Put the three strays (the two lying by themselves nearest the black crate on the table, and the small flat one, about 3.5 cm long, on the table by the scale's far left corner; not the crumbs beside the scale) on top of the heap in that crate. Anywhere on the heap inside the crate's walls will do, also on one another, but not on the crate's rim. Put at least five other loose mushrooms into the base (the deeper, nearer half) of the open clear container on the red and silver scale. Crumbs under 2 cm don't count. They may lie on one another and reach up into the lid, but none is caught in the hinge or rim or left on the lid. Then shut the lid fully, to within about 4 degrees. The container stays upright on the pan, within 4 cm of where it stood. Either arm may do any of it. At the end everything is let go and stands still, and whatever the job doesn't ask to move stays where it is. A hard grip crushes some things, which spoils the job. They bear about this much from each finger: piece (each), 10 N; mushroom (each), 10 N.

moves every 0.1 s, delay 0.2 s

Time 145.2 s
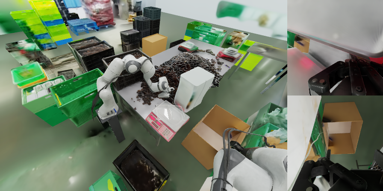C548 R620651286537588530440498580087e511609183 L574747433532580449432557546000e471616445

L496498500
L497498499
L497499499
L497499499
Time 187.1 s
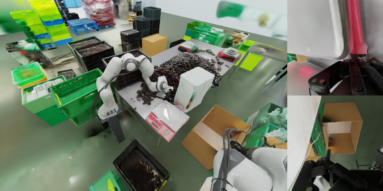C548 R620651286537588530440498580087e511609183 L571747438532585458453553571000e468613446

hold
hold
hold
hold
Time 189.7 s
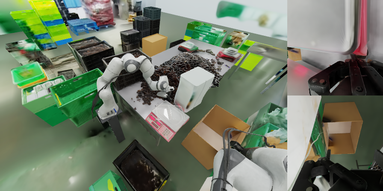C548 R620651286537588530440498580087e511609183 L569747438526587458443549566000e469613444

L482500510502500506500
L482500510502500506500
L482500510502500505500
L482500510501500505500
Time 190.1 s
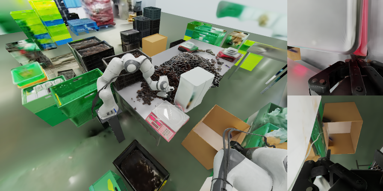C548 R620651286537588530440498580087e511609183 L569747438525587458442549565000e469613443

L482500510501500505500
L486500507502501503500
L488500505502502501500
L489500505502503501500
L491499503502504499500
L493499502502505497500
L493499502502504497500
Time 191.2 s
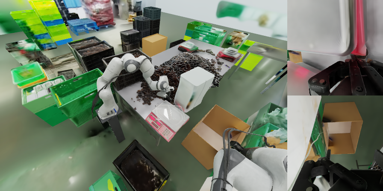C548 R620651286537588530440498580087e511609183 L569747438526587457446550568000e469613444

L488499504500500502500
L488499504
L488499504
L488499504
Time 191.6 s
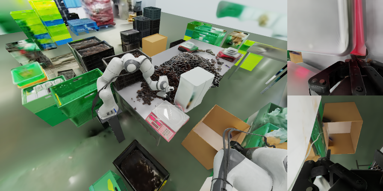C548 R620651286537588530440498580087e511609183 L569747438526587457447550568000e469613444

L488499504
L488499503
L488499503
L488499503
L488499503
L489499501
L491499498
L491499496499500502500
L492499494498501502500
L492499494497501503500
L491499494497501504500
L491499496496501504500
L491499497496501505500
L491499499497502506500
L492499500498502507500
L493500501499501506500
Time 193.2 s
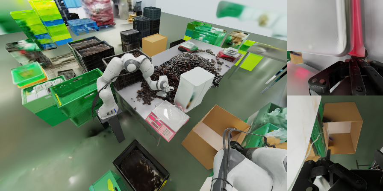C548 R620651286537588530440498580087e511609183 L568747438525586455447551568000e469613444

L495500500499501505500
L496500500499501504500
L496500500499501504500
L497500500500501504500
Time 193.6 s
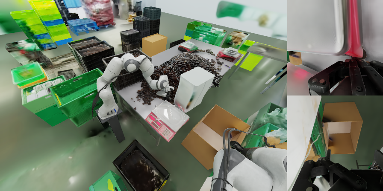C548 R620651286537588530440498580087e511609183 L567747438522586454446550568000e469613445

L498501500
hold
L500501498
L501501498
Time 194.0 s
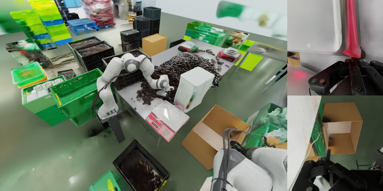C548 R620651286537588530440498580087e511609183 L566747438519586454445549568000e469613445

L501501497
L501501497
L501501498
L501501498
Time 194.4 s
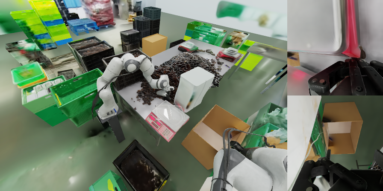C548 R620651286537588530440498580087e511609183 L566747438518587454445548568000e469613445

L501501498
L501500498
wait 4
L499500500500501499500
L498500501501502498500
L497501502502503497500
L496501503503504496500
L495501504503504497500
L494501505503504497500
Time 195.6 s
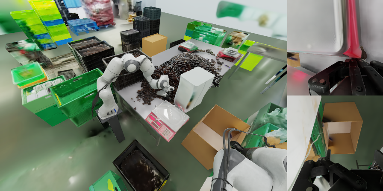C548 R620651286537588530440498580087e511609183 L566747438518587454445548568000e469613444

L493501506503504498500
L492501507503504498500
L490501509503504499500
L489501510503504499500
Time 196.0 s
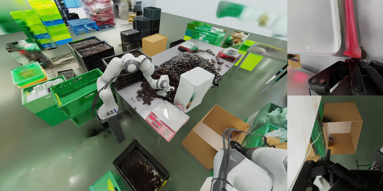C548 R620651286537588530440498580087e511609183 L566747438518587454448548570000e469613444

L489501510503504499500
L490501509503503499500
L490501509502503499500
L490501509502503499500
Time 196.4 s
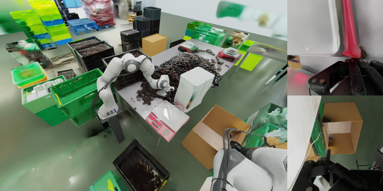C548 R620651286537588530440498580087e511609183 L566747438518587454449548572000e469613444

L490501509502502499500
L490501509502502499500
L490501509502502500500
L490501509502502500500
L491500508
L492500506502500500500
L493499505
L493499505
L493498506
L492498506
L492498507
L491498508
L490499508
L490499509
L490499509
L490499509
L490499509
L490499509
L490499509
L490499509
L490499509
L490499509
L494498505
L499496501
L501496499
L503496498
L503497497
L503498497
L503499497
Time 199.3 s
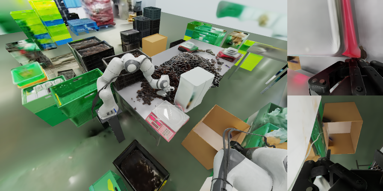C548 R620651286537588530440498580087e511609183 L566747438517588455450547573000e469613444

L502499498
L501499499
L500499500
L498499501
L497499503
L496499504
L495499505
L494499507
L492499508
L491499509
L490499510
L490499510
L490499510
L490499510
L490499510
L491499509
L491499509
L491499509
L491499509
L495498506502500498500
L500496502503499497500
L502494503504497495500
L504492504504494493500
L506492507504492490500
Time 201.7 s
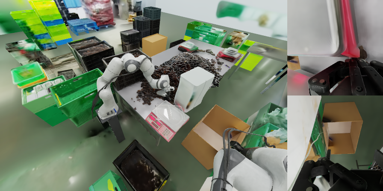C548 R620651286537588530440498580087e511609183 L566747439517588456450547573000e469613444

L506491509504491489500
L505490510504493490500
L505490512504495493500
L505490514503497494500
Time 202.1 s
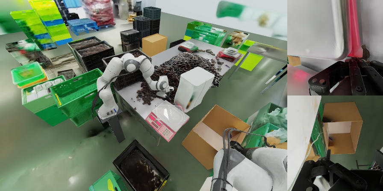C548 R620651286537588530440498580087e511609183 L568748438525588459448548570000e468612444

L505491514502498495500
L504491514502498495500
L504492513502498495500
L504493513502498495500
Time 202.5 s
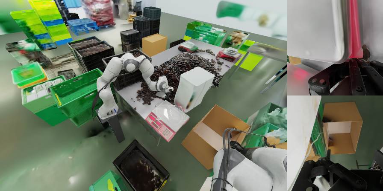C548 R620651286537588530440498580087e511609183 L568748438527588460447548570000e468612444

L504494513503498495500
L504496513503498496500
L504497513503498496500
L504498513503498496500
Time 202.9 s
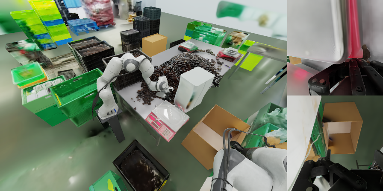C548 R620651286537588530440498580087e511609183 L568748438527587460447548570000e468612444

L504498513503498496500
L504498513503498496500
L504498513503498496500
L504498513503498496500
L504498513503498496500
L504498513503498496500
L504498513503498496500
L504498513503498496500
L503493509501498497500
L502488504500499499500
L502484504
L502479504
L502479506501499498500
L503479507502498497500
L503482510502498497500
L502486512502498496500
L501488511502498497500
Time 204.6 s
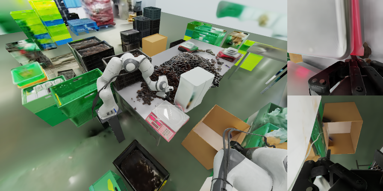C548 R620651286537588530440498580087e511609183 L568746439528587460447549570000e468611444

L501491509502498497500
L501494508502499497500
L501496508502499497500
L501497508502499497500
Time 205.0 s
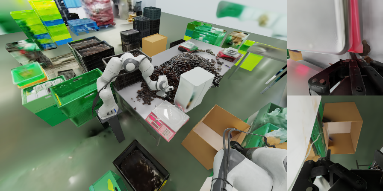C548 R620651286537588530440498580087e511609183 L569746440528587461447548570000e467611444

L501497508502499497500
L501497508502499497500
L501497508502499497500
L501497508502499497500
L501497508502499497500
L501497508502499497500
L501497508502499497500
L501497508502498497500
L499494505500499497500
L497491503499499497500
L495491504
L493491506
L492493506
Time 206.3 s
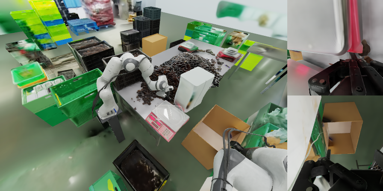C548 R620651286537588530440498580087e511609183 L569746440529587460448549570000e467611444

L492495506
L493497506
L495498506
L495498506
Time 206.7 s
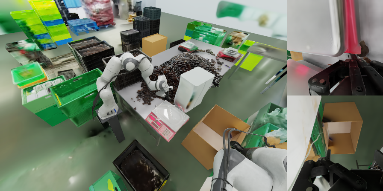C548 R620651286537588530440498580087e511609183 L568746440529587460448550569000e467611445

L496498506
L496498506
L496498506
L496498506
L496498506
L496498506
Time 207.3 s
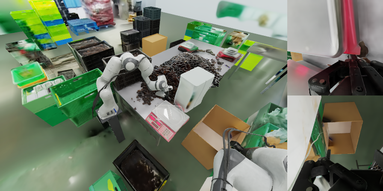C548 R620651286537588530440498580087e511609183 L567746440529586459448550569000e467611445

L496498506
L496498506
L496498506
L496497506
L496497506
L496497506
L497497506
L497498506
L498498505
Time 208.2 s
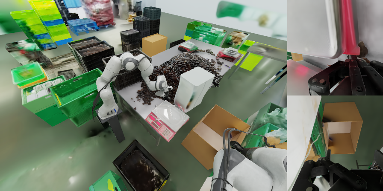C548 R620651286537588530440498580087e511609183 L567746440530586459448551569000e466611445

L500497503
L502496500
L503496499
L503496499
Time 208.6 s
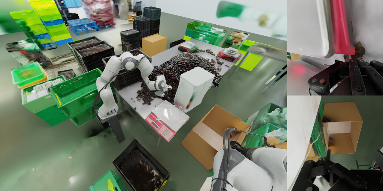C548 R620651286537588530440498580087e511609183 L566746442530587460448550569000e466610446

L503496498
L503490498
L503484498
L501483498
L499485498
L496493498
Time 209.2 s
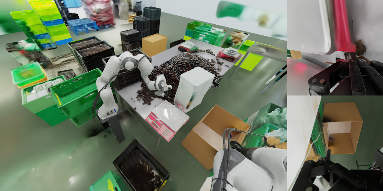C548 R620651286537588530440498580087e511609183 L567744442532587461448550570000e465609445

L494499498
L494502498498500502500
L495501497498500502500
L497500496
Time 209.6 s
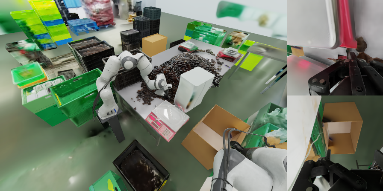C548 R620651286537588530440498580087e511609183 L567742443532587462449550570000e464608445

L498499496
L498499496
L498499496
L498499496
L499499496
L499499496
L499499497
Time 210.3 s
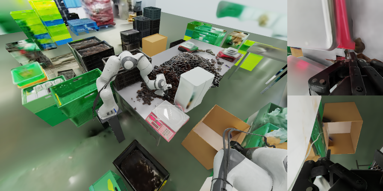C548 R620651286537588530440498580087e511609183 L566743443532587462448550570000e464608445

L500498498
hold
hold
hold
